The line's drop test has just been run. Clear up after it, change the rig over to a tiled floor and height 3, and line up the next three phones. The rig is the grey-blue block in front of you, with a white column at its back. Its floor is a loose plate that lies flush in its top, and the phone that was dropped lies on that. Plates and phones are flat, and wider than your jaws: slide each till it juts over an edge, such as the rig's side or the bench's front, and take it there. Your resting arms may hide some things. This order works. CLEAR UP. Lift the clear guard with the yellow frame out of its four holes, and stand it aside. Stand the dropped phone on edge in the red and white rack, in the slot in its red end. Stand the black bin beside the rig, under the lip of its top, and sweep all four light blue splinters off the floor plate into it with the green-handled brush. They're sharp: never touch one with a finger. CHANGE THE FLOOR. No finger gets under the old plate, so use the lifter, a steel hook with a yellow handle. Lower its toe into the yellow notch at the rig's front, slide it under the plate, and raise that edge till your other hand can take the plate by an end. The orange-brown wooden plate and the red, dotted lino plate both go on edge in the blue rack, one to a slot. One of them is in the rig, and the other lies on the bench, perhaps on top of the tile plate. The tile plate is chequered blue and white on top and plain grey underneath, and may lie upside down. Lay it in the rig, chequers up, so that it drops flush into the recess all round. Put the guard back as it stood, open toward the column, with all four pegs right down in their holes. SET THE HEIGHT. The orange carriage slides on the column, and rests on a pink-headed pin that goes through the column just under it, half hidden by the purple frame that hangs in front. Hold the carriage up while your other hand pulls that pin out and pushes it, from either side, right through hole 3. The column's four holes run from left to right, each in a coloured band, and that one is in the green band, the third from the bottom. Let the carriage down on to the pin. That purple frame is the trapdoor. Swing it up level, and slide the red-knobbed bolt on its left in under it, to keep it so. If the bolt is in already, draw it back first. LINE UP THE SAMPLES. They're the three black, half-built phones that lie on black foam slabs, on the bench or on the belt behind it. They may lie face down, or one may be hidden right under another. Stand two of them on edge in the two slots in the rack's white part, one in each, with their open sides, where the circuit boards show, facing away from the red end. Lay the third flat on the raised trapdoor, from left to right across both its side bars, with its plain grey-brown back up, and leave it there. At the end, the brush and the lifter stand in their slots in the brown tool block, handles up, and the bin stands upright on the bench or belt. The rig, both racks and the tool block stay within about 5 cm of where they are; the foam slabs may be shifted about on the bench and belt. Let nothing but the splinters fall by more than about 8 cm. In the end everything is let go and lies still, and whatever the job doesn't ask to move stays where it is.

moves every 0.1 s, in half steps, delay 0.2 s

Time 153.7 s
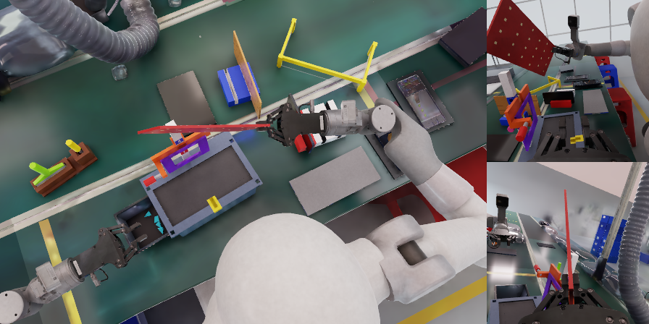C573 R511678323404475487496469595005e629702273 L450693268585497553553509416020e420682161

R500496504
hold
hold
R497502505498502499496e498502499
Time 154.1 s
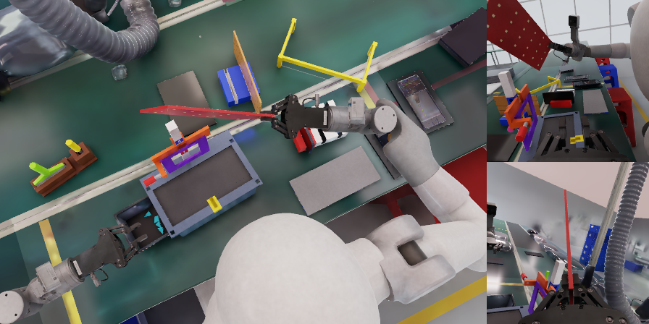C573 R512675326405470490501468595005e627705272 L450693268585497553553509416020e420682161

R493506514494506499496e495508496
R486514529487512500496e490516493
R479520539482518500496e483524489
R474530549476522499496e478530487
R470538557472526498496e472534484
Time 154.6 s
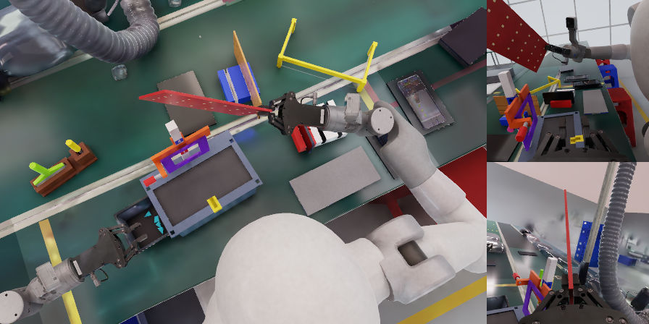C573 R510677331405470499507474596005e625708271 L450693268585497553553509416020e420682161

R468550562469530496496e466538483
R467558564469534496496e460542481
R465568563468536493496e456544481
R467576559467536491496e450544480
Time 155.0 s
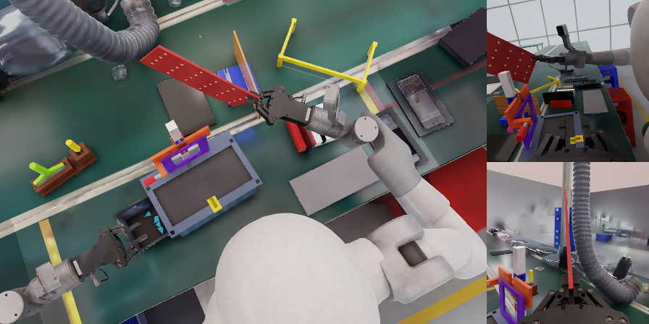C573 R504687344407475526528494596005e619714267 L450693268585497553553509416020e420682161

R470578552468538489496e445542480
R474580545469538487496e442540478
R477578533472538484496e439538479
R483570525475538483496e436534480
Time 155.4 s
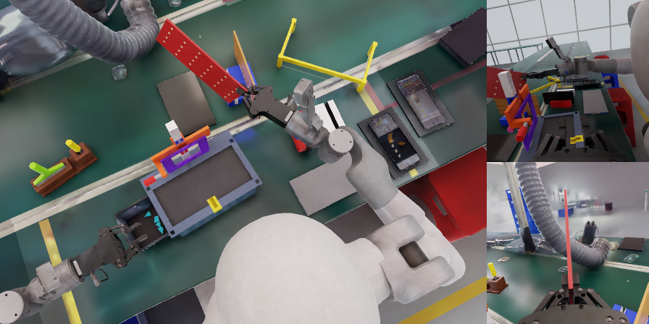C573 R499704357417493556555512583005e609723263 L450693268585497553553509416020e420682161

R489560514477536482496e434530479
R495550506483534480496e436526480
R498538499487530480496e438522481
R503528495487528480496e441518485
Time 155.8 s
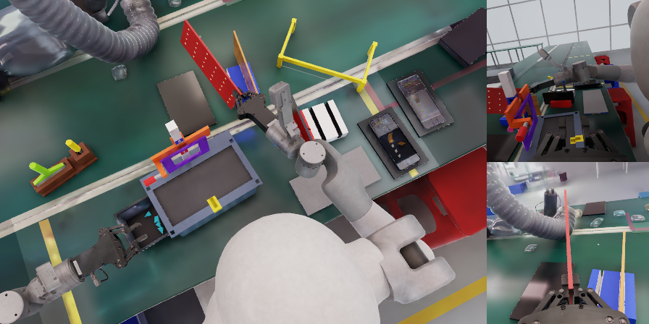C573 R497720363437515576578515561005e597730259 L450693268585497553553509416020e420682161

R506516492491526482496e444514486
R507504490494524484496e451510487
R508500488495520487496e456508490
R507494490496514489496e466506492
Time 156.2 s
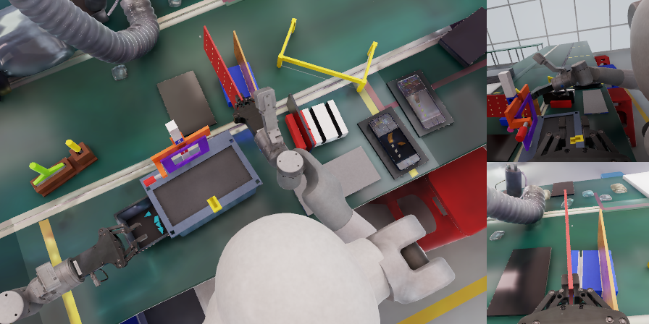C573 R500726362458530586590507542005e586733256 L450693268585497553553509416020e420682161

R506494492499510493496e476504495
R504494495500506496496e486502497
Re494500499
R500496500
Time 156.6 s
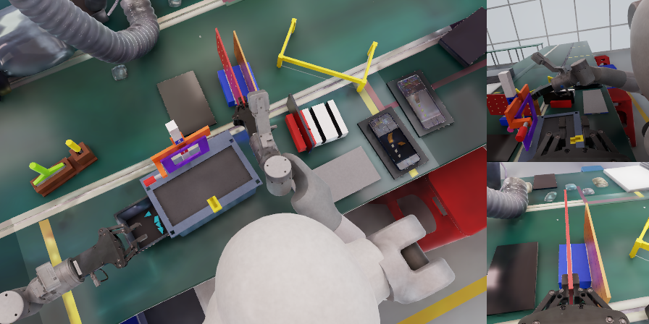C573 R502726360469534589594501533005e579734254 L450693268585497553553509416020e420682161

R499496502
R499496502
hold
hold
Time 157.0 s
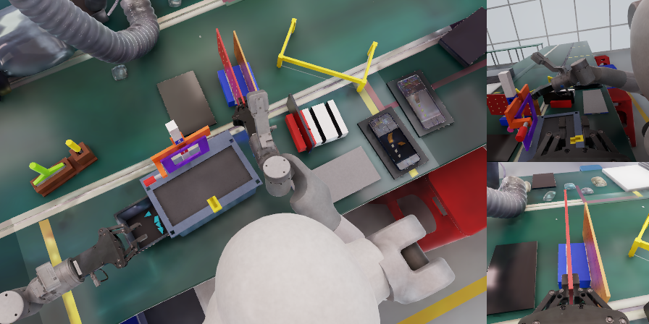C573 R502726360469535589595501532005e579734254 L450693268585497553553509416020e420682161

hold
R500502500
R500506500
R500508500
R500510500e516498512
R501512498e519498516
R500510500
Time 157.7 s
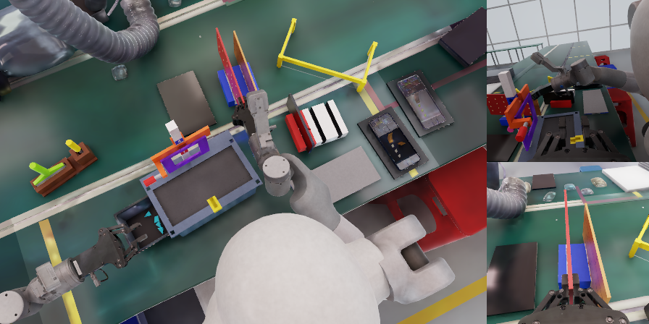C573 R501727360470534589595501532005e579734254 L450693268585497553553509416020e420682161

R499508502
R500510500
R500512500
R500512500e514498511
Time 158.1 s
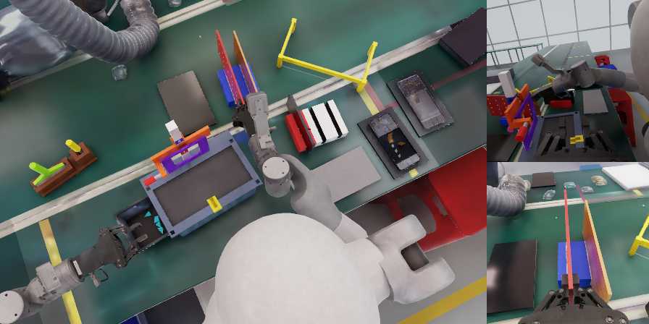C573 R501728360470534589595500532005e581734256 L450693268585497553553509416020e420682161

R501512498e516498512
R500510500
R500510500
R500512500
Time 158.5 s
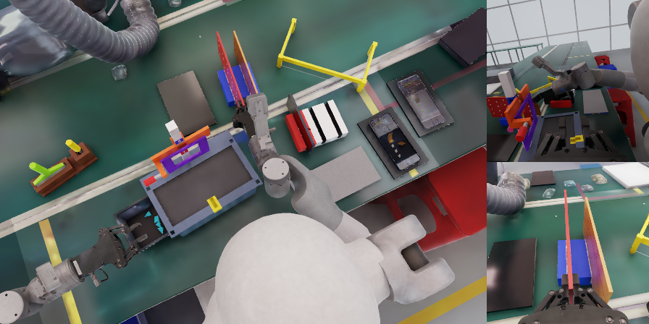C573 R501730360470534589595500532005e583734257 L450693268585497553553509416020e420682161

R500512500
R501512498
R501514498
R501514498
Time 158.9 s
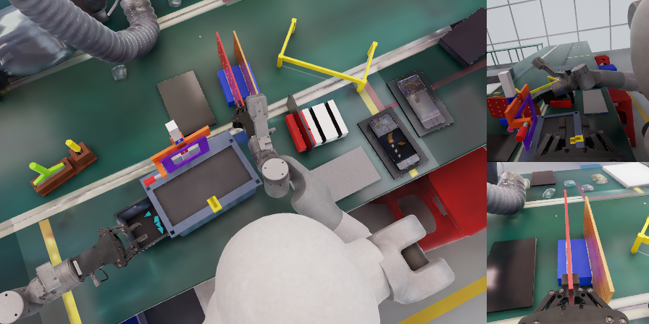C573 R501731360470534589595501532005e584734257 L450693268585497553553509416020e420682161

R501516498e512498508
R501514498e512498508
R500512500
R499508502
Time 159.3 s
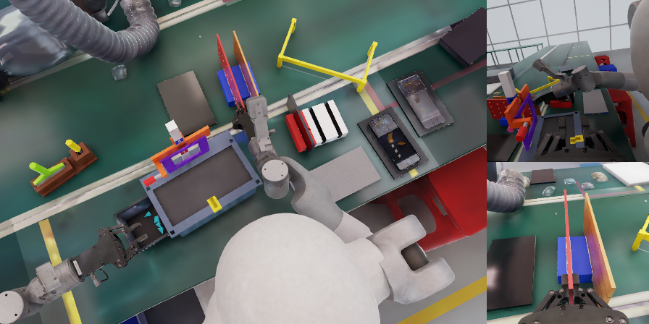C573 R501733360470534589595501532005e585733258 L450693268585497553553509416020e420682161

R502510501
R502510501
R500512500
R501512498
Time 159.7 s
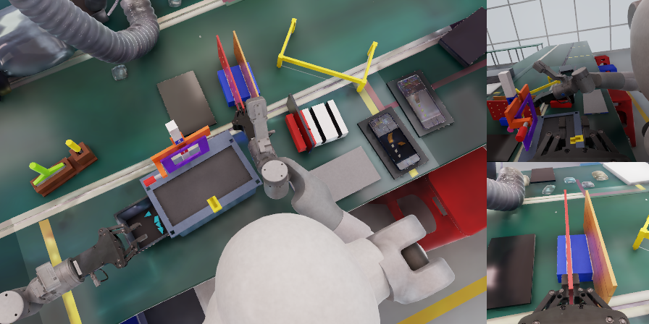C573 R501734360470534589595501532005e585733258 L450693268585497553553509416020e420682161

R501512498
R501514498
R501516498
R501520498
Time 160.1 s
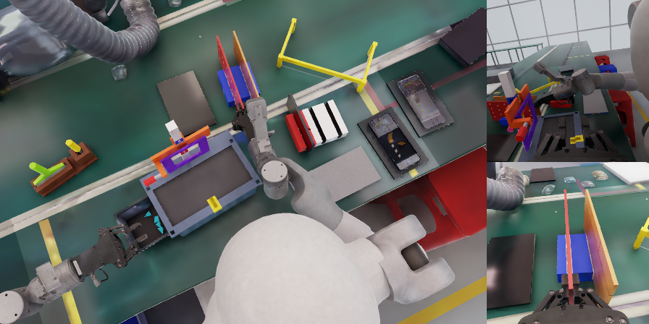C573 R501735360470534589595501532005e586733258 L450693268585497553553509416020e420682161

R502520496
R502520496
R500500500500500500496
hold
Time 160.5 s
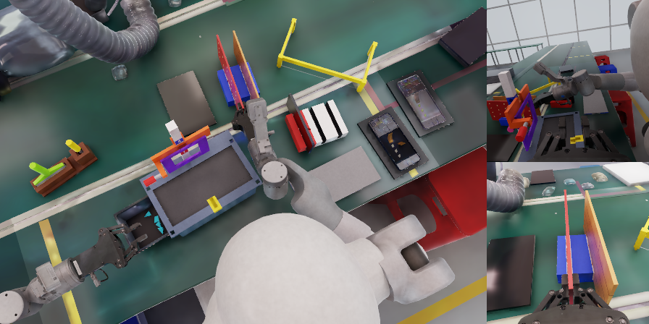C573 R501735361469533589595501532005e586733258 L450693268585497553553509416020e420682161

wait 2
R500504500500500500522
R500502500500500500522
R500502500500500500518
hold
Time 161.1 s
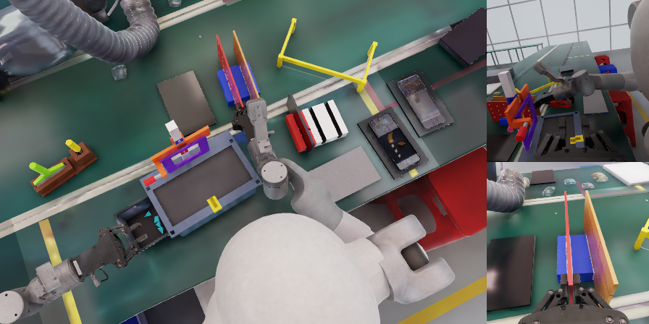C573 R501735361469533589595501532015e586733258 L450693268585497553553509416020e420682161

hold
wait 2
R507464481
R513428464
R517424461497488496500
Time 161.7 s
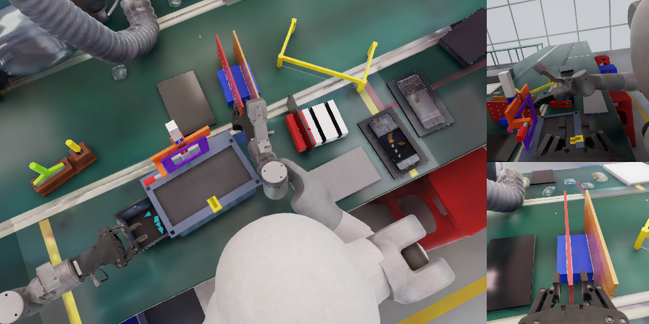C573 R501735360470533589595501532026e586733258 L450693268585497553553509416020e420682161

R521442466495478491500
R520466485501488494500
R511488496
hold
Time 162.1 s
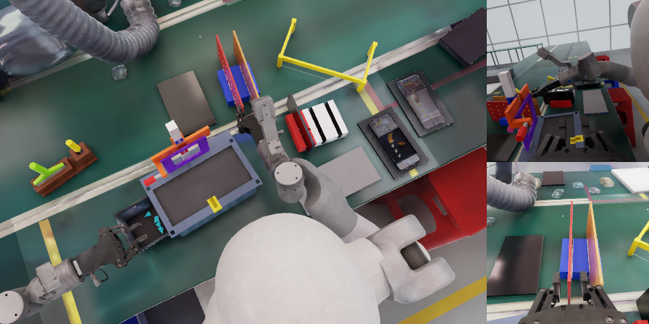C573 R504722354463535586592498540026e590732257 L450693268585497553553509416020e420682161

hold
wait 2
R504502502501498498500e506498501
R512512503501494494500e525492503
R527524509503490490500e553482506
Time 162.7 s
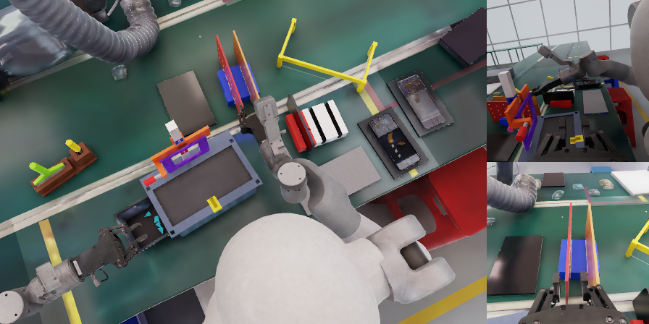C573 R505722353463535586591497541026e592731258 L450693268585497553553509416020e420682161

R540534509503484484500e578468509
R548540506504476478500e595452511
R550538502506470474500e604438515
R549534495505464471500e608420521
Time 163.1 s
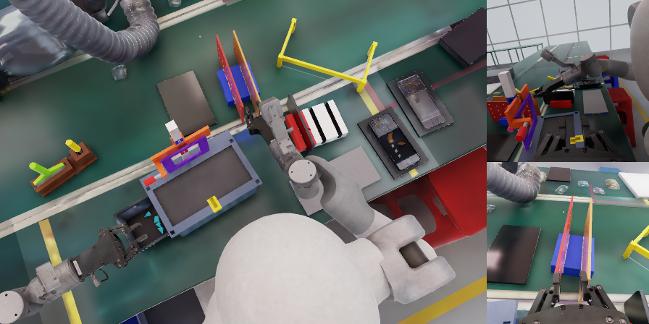C573 R510727354457537582586489550026e603726259 L450693268585497553553509416020e420682161

R544530483504458469500e604406528
R536526471503454466500e594394535
R529526459501450465500e581388539
R521524448499448466500e563388544
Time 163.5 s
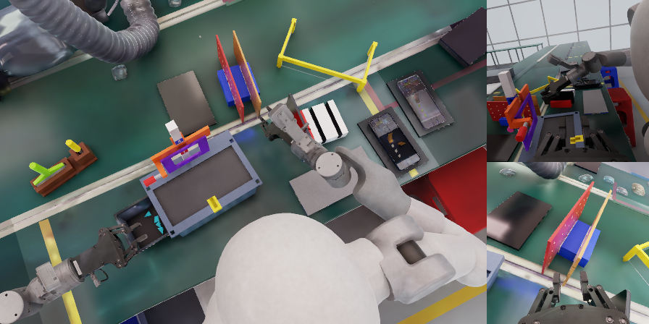C573 R518733352443544569564472571026e623710264 L450693268585497553553509416020e420682161

R516522443496450467500e544394546
R513520442494454471500e529406545
R509516444494460475500e518420540
R508512455496470480500e509440531
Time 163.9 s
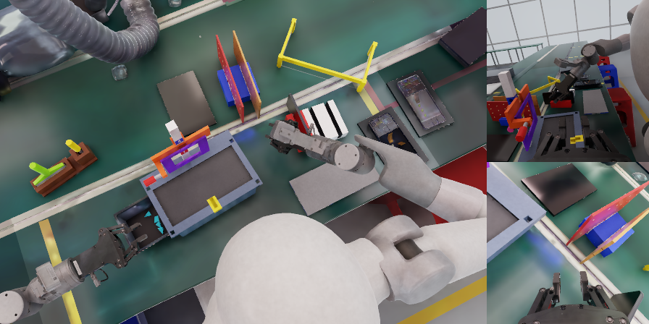C573 R521738341433560545527463589026e635690273 L450693268585497553553509416020e420682161

R504508473497482488500e504464520
R503504490498494495500e500486509
hold
hold
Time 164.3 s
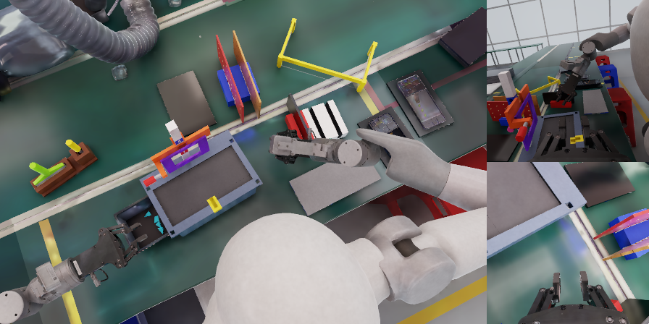C573 R522740333434569531505464593026e637679278 L450693268585497553553509416020e420682161

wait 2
R507506499499496497500e501492503
R525522494495488488500e502468514
R549542491492476476500e498438532
R562550483487464467500e488418552
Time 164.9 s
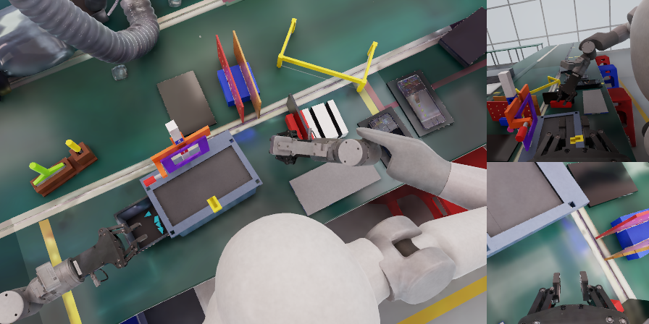C573 R523741332435570528502465594026e637676280 L450693268585497553553509416020e420682161

R562552473483452463500e472414571
R550544462479446461500e454422585
R534536457477444464500e441438589
R517524455477446473500e436460582
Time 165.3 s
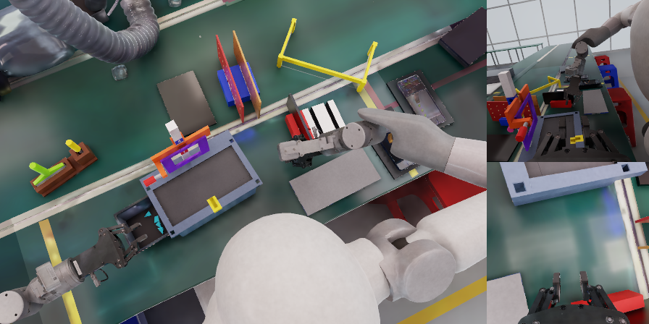C573 R534750327448585502468478592026e634662290 L450693268585497553553509416020e420682161

R507516459481456480500e444480564
R501510471488474488500e463492540
R499506488495490496500e486498515
hold
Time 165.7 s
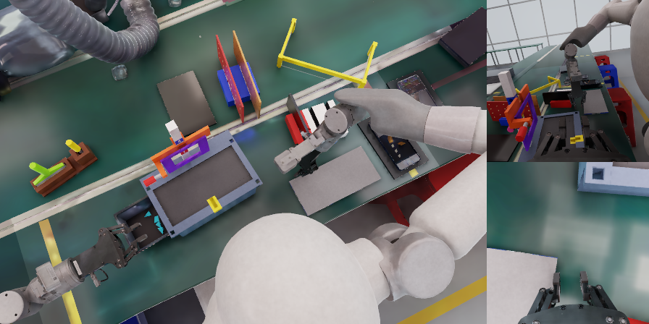C573 R537754318468591475437499577026e623654305 L450693268585497553553509416020e420682161

hold
hold
hold
R500504500500500500474
R500506500500500500474
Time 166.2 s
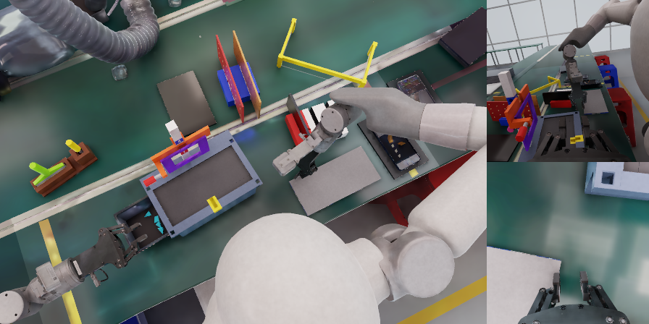C573 R537754318469591473435500576026e622654306 L450693268585497553553509416020e420682161

R500508500500500500485
R500510500
R500510500
R503510499
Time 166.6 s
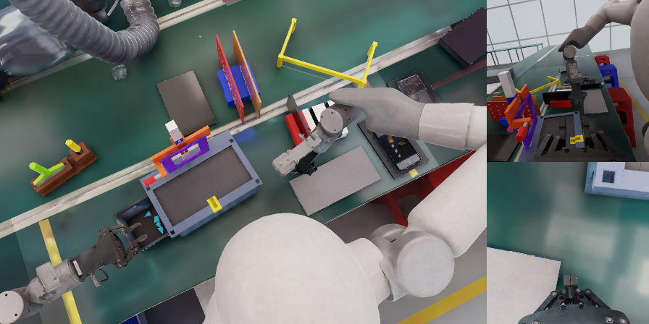C573 R537755318469591473435500576000e621654307 L450693268585497553553509416020e420682161

R503510499
R503510499
R500508500
R500510500
